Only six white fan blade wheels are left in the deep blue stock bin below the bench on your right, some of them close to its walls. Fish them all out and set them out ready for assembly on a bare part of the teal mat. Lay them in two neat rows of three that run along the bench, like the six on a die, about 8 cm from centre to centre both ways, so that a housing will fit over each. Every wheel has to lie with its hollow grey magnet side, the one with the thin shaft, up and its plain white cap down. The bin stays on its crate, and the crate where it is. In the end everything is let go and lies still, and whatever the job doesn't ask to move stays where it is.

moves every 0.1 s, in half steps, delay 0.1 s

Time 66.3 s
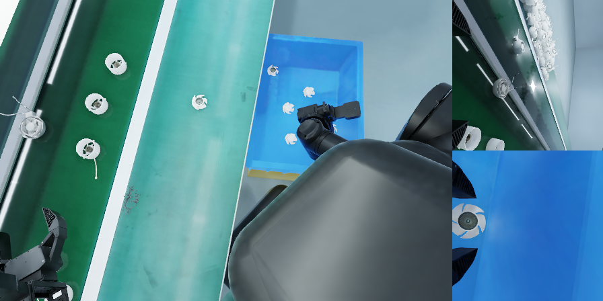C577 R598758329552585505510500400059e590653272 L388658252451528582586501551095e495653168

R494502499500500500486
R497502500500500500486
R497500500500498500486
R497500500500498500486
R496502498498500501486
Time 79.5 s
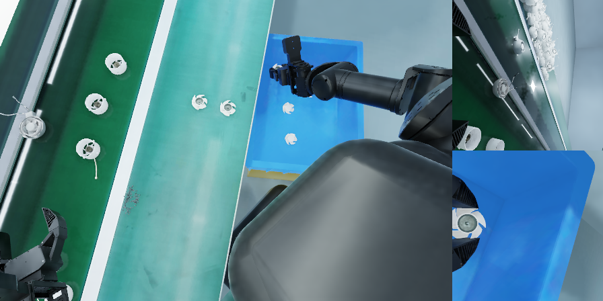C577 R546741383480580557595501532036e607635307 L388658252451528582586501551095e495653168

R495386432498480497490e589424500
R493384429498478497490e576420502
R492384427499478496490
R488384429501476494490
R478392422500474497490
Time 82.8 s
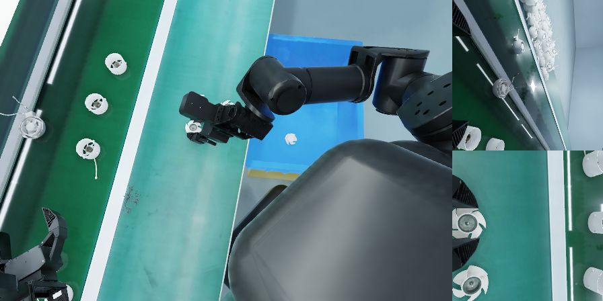C577 R475689310441579517525498597036e588637317 L388658252451528582586501551095e495653168

R500496500500500500527
R500480500500500500521
R498464501500500503508
R503438508499500508500
R517422513500500510500
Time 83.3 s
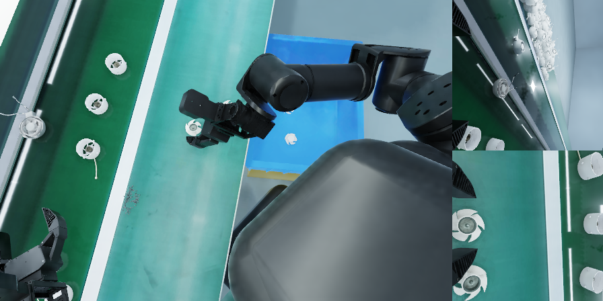C577 R475684309440579515525500597061e589636318 L388658252451528582586501551095e495653168

R545440524500506507500
R568462532498510504500
R598490540496512498500
R616506544495514494500e619420493
R628524543493516487500e611408489
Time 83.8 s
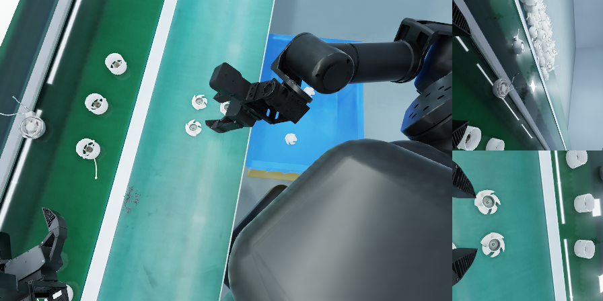C577 R492674317439577518532503595061e607623321 L388658252451528582586501551095e495653168

R627530542493518487500
R625540543495520484500
R625548540493520480500
R620562539491522481500
R616572547493524483500
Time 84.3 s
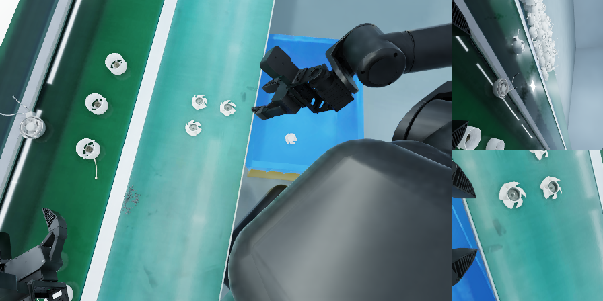C577 R523683328453585523548503588061e628600317 L388658252451528582586501551095e495653168

R602588545491526484500
R588598547492526486500
R578608540492526489500e501538477
R571612540493526490500e494554475
R560616535494524492500
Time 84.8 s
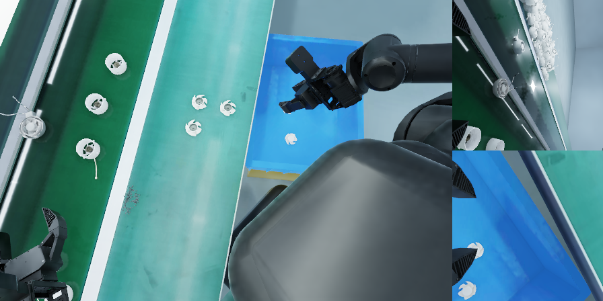C577 R547708339469592525566502575061e633605308 L388658252451528582586501551095e495653168

R553618536497522492500
R541616529496520495500
R532612526498518497500
R517592520499514498500e463570470
R505576514499510498500e463562473
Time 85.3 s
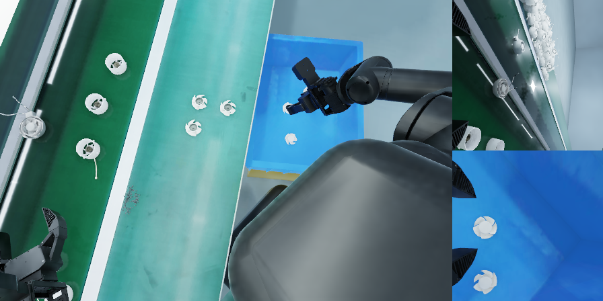C577 R559737347478594527578500562061e627621302 L388658252451528582586501551095e495653168

R499550508500506500500
R496530505
R495512504
R495504504
R497500502
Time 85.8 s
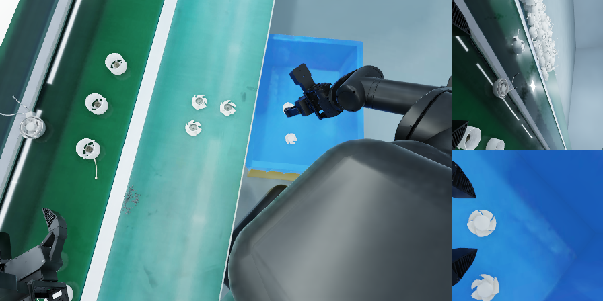C577 R560747349480594528580500560061e621629299 L388658252451528582586501551095e495653168

R496500501
R496500501
hold
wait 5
R497514502
R496528505
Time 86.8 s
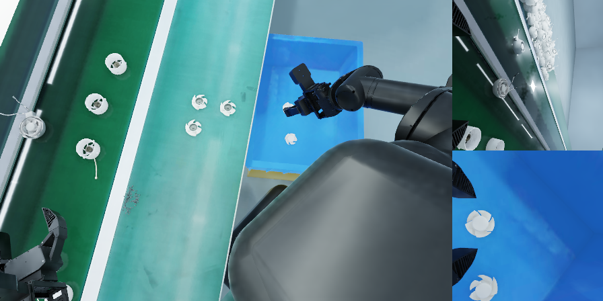C577 R559747349480594528580500560061e620630299 L388658252451528582586501551095e495653168

R495538506
R494544509
R495536506
R498526504
R498516504
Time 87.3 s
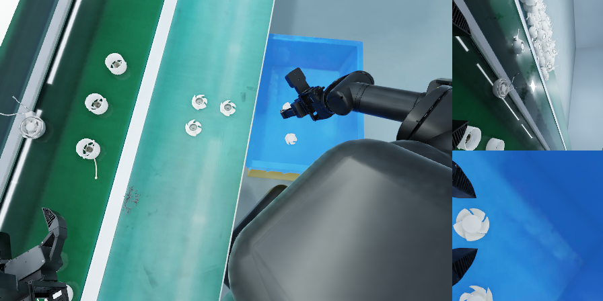C577 R558756350480594528580500560061e614635298 L388658252451528582586501551095e495653168

R500512503
R500506503500502500493
R498504501500502500493
R498502501500500500486
R501502502500500500486
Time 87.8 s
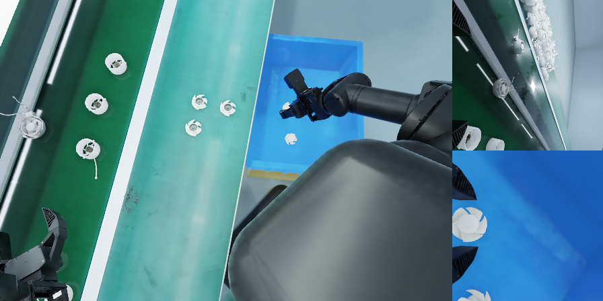C577 R558759351480594528581500559055e612637298 L388658252451528582586501551095e495653168

R501500502500500500486
R500500500500500500486
R500500500500500500486
R498500501500500500486
R500500500500500500486
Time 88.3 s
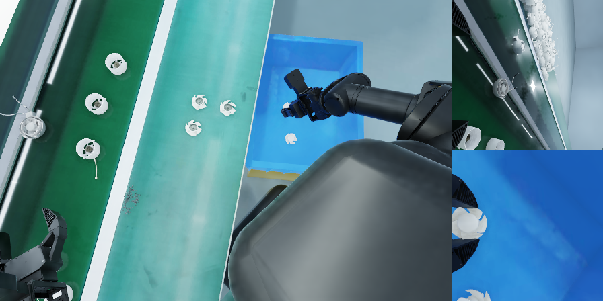C577 R558759351480594528581500559037e612637298 L388658252451528582586501551095e495653168

R500500500500500500493
R502500499500500500493
R502500499500500500493
R502480496498500501490
R505462494496500501490
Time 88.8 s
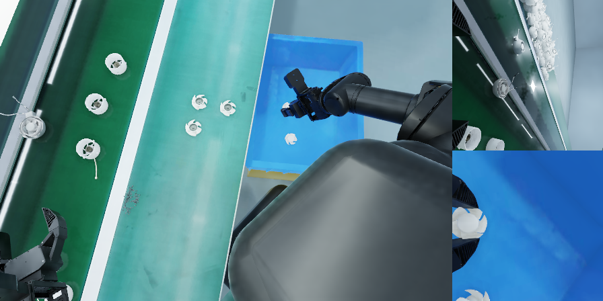C577 R557758351479594527581501559037e613636299 L388658252451528582586501551095e495653167

R504426492487496507490 L514498512502506499468e485490466
R497400485478494514490 L527496527504512499468e480486455
R478380479465494523490 L554498547506524498473
R459374468454494531490 L574496565509532496487
R452372471452496532490e515454534 L592488576514534495500
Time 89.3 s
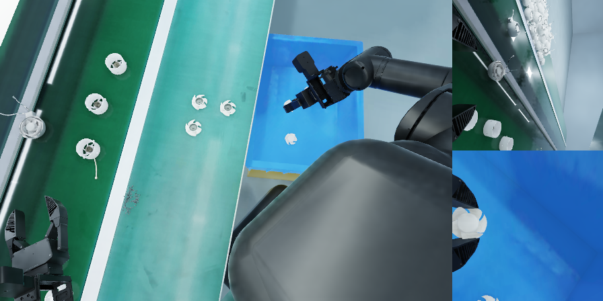C577 R553736344465594504577527558037e623623305 L395657260462525589592498540065e492651162

R449376468452498532490e500472527 L604484585517536493500e481492481
R444376467452502532490 L611484585520538490500e478492479
R446378470455502530490 L612488577519538491500
R445378468456504532490 L617484576517536490500
R445380466455504530490 L617478576520534490500
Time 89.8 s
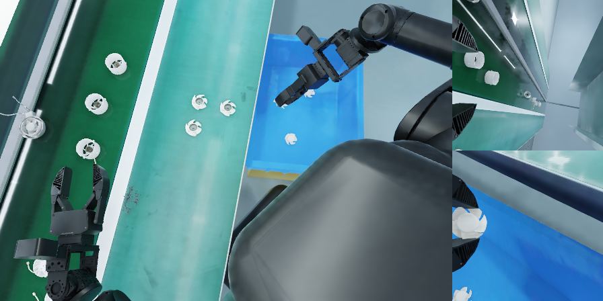C577 R538702333438570464561571534037e623615314 L423652280495510599599487507064e489651161

R439384467456504532490 L621474571522534489500e483504515
R432386468457506533490 L623476567519536489500e478502514
R424392466459506535490 L623476561517536490500
R417398467460506537490 L624470558518534487500
R407402471458506538490e462524515 L619470552516532488500
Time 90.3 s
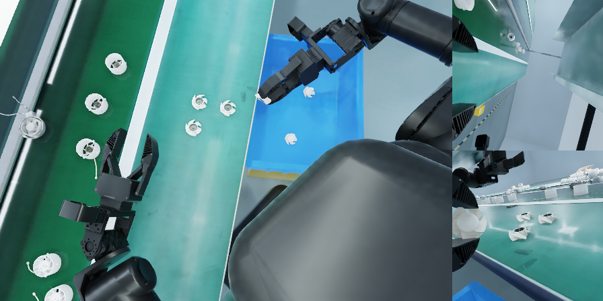C577 R519671324419528448535594497036e618618317 L454645297526491596594479473064e487652167

R401406473458506538490e453530514 L613470547517530490500e480506530
R404416476462504533490 L593474536513524491500e474502522
R405420478463502534490 L577486528508520494500
R421436483470500527490 L550488518506514495500
R436446487475500520490e450524506 L533492511505508496500e480498507
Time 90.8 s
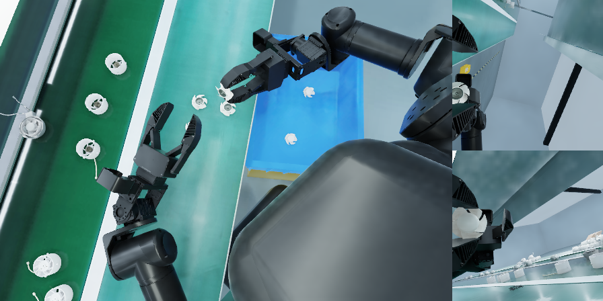C577 R495648318415482450503592461036e605628318 L478639307545478586584477450064e485654174

R460464492485500513490e468508511 L514496505e472496496
R475480493491498509490 L507502503
R489490498
R497496500
hold
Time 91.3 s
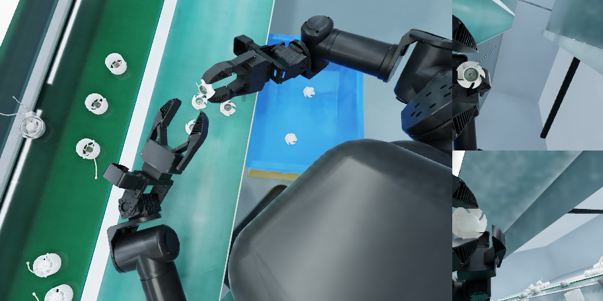C577 R486641317418469453494587452036e598631319 L481638308547476585582477448064e482654175

hold
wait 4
L507504513
L512508526498502501500
L519508536
L521506539e481500529
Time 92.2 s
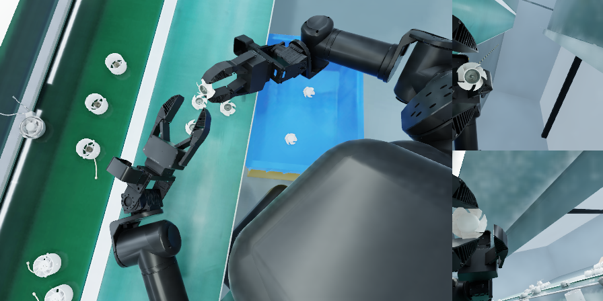C577 R487641317418468452494587452036e598631319 L483639311548476585582477448064e482654177

L521504532e477498519
L518506521
L512504513
L507500510
L503498508500500500493e477496502
